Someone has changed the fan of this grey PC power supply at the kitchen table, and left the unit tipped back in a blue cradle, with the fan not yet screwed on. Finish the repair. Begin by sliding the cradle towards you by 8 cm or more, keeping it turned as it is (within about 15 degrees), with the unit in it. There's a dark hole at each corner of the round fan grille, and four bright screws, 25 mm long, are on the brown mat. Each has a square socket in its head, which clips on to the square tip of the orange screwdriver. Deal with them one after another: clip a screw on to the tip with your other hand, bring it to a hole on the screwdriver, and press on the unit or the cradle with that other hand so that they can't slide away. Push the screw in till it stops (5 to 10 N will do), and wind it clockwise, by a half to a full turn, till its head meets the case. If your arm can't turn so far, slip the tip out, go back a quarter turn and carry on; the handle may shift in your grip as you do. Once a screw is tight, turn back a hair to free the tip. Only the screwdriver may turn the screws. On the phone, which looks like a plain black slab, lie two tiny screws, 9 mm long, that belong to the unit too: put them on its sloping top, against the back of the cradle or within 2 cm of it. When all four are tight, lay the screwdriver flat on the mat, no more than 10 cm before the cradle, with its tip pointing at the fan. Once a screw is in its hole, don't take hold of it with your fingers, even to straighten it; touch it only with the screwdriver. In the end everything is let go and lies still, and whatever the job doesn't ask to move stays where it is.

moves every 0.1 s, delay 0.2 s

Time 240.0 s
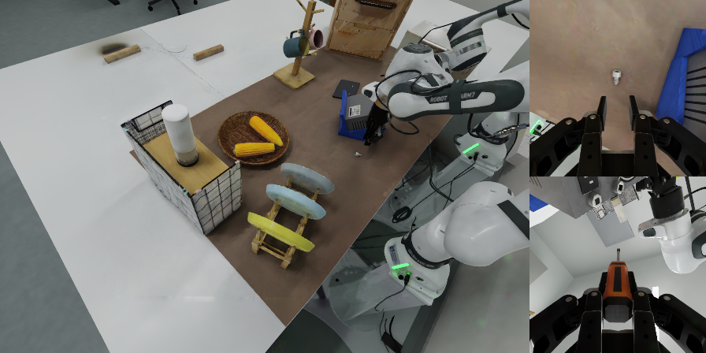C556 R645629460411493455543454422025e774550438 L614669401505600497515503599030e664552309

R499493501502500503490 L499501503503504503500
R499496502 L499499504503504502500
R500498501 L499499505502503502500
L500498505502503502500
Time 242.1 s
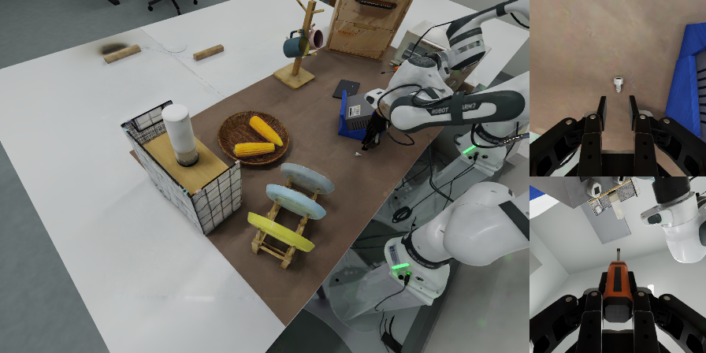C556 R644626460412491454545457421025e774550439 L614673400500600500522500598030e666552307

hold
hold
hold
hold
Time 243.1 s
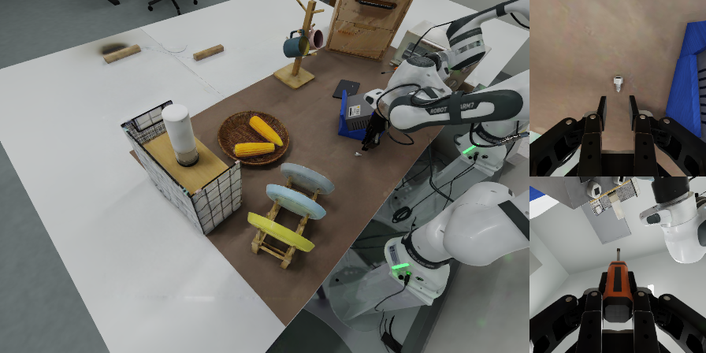C556 R644626460412491454545460420025e773550439 L614673400501600500522500598030e665552309

R500499501551505527490 L499544500501505501500
R500499501553506529490 L498537498501504501500
R499498500554506529490 L498528498500502502500
R499498500555505530490 L497518498501501503500
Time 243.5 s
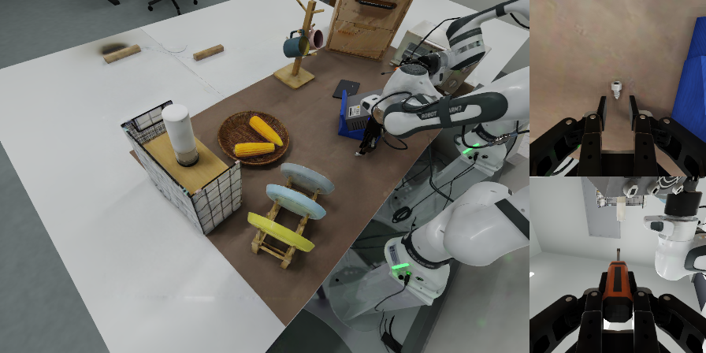C556 R645627460411492454545513411025e773550439 L615682401502600499525500597030e661551313

R499497500555505530490 L497512499501501503500
R500497500545506525490 L497510498501501504500
R500496499534506520490 L497510497501501504500
R500496498521504513490 L497508497501501504470
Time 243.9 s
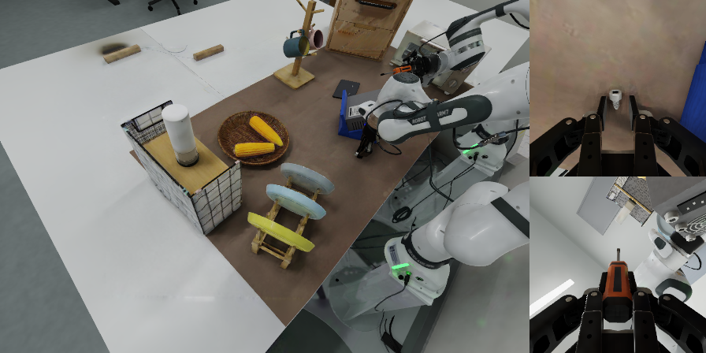C556 R645627461411492455529567432025e773550438 L615686401504600499525500597030e657551316

R501497498512503508490 L497507497501501504470
R501497499506501504490 L497506496501501504472
R501497500503501503490 L498507496500501503486
R501497500502501502490 L499507496500501503487
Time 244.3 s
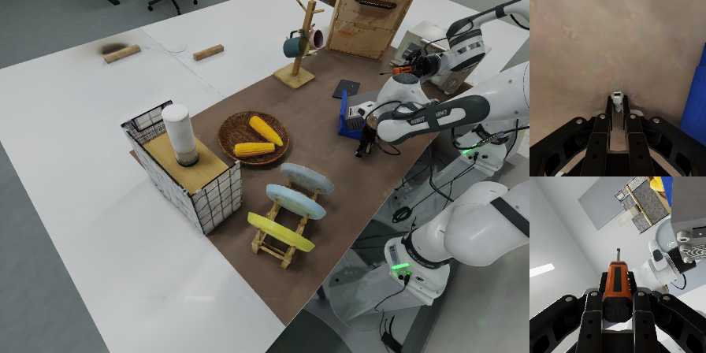C556 R644627460411492456520580443025e773550438 L614687401503600500525500597013e657551317

R501497500 L499507496500501503487
R501498499 L499506496
R501498499 L499506495
R501499499 L500506494
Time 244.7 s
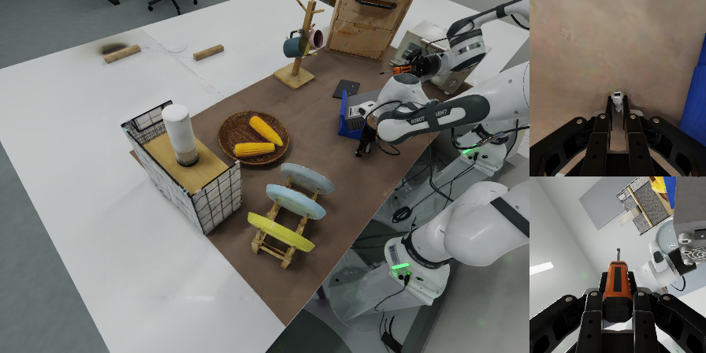C556 R644627460410491457519581445025e773550437 L614687402501600500527500596013e657551317

L500506494
L500506494
L500506494
L500506494
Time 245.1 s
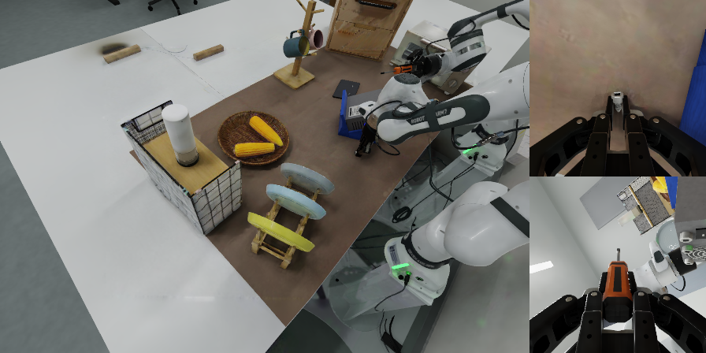C556 R645627460410491457518581445025e773550437 L614687402501600500527500596013e658551316

L500506494
L500491495500498501490
L500476496500497502490
L500475496500497501490
L500462499500494502490
L501452504500490502490
L501451506500489501490
L502448510500486501490
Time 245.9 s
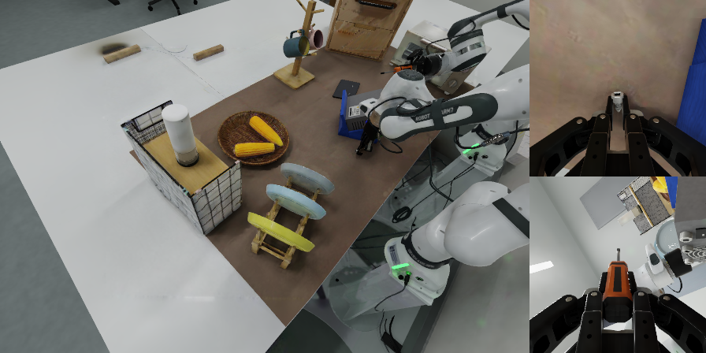C556 R645627460410491457518581445025e773550437 L613681402500600500525500597013e661551313

L502447513500484501490
L503448514500482502490
L503448518500481502490
L503449521499481502490
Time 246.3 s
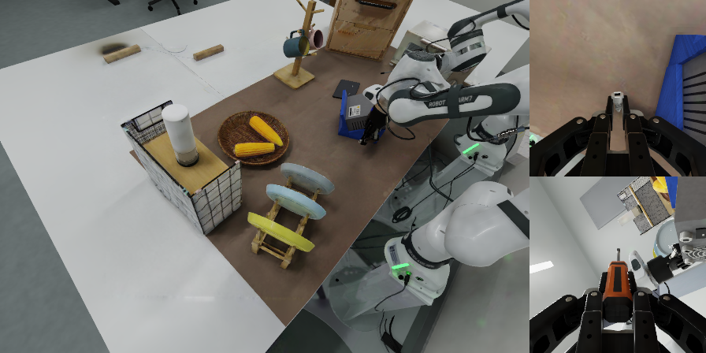C556 R645627460410491457518581445025e773550437 L613668405498600500512500599013e665552310

L502452521499482502490
L500455525499482502490
L499456528498481502490
L498460530498482502490
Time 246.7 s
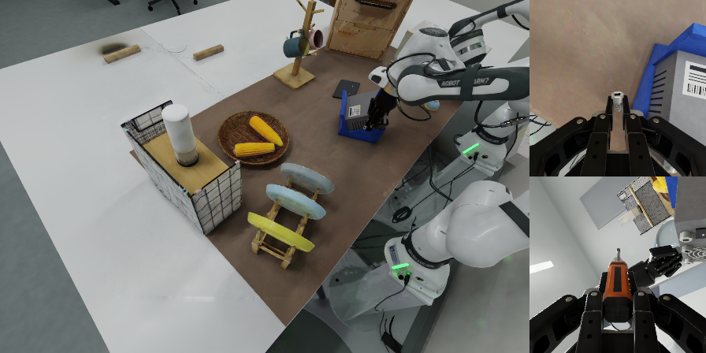C556 R645627460410491457518581445025e773550437 L613655412496600501496499600013e667552310

L498462535498482502490
L498464538498481501490
L498465538498482500490
L498465540498481500490
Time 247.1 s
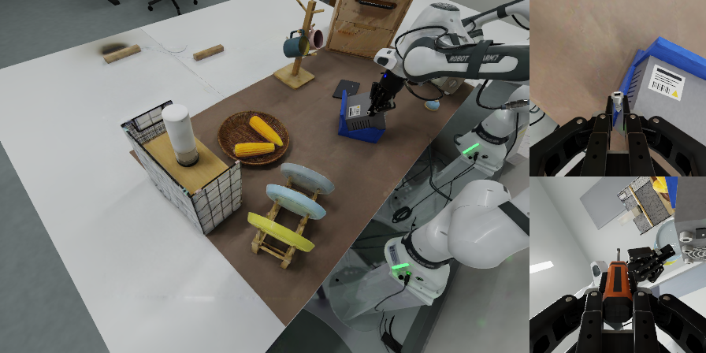C556 R645627460410491457518581445025e773550437 L613644422492600500477499597013e665552314

L497465540498481500490
L497466539498482500490
L498473530499487500490
L498476526499488500490
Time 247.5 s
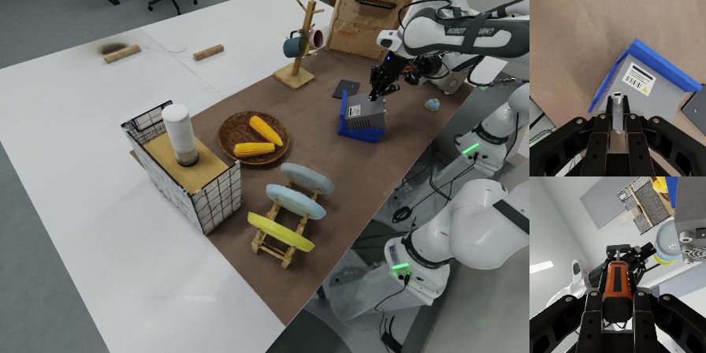C556 R645627460410491457518581445025e773550437 L612635432491600498462498593013e658552320

L499479521499489500490
L499480519498490500490
L500481517498491500490
L500483515498492500490
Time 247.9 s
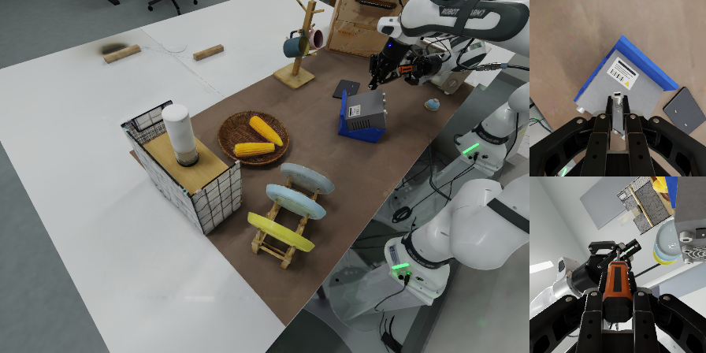C556 R645627460410491457518581445025e773550437 L612631437491600498455498589013e653552324

L500485513499493500490
L500486511499493500490
L500486509499494500490
L500486509498494500490
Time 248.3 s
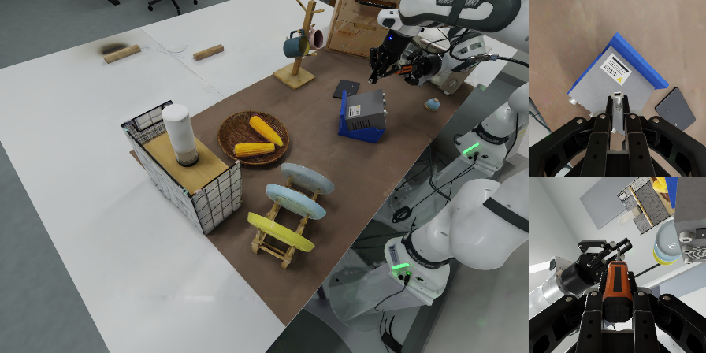C556 R645627460410491457518581445025e773550437 L611629441491600497450498587013e649553327

L501487508498495500490
L501489506499488501490
L502492504500481501490
L502493502500483501490
